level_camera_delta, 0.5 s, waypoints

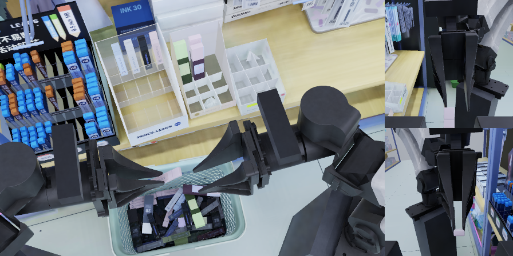R 16 631 165, -96 11 -24, -24 6 97, 31. L -56 625 164, 97 11 20, 21 -2 -98, 10. Camera 775, 0 93 37, 100 0 0

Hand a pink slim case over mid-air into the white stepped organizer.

R474480508505504507501 L500502499499500500494
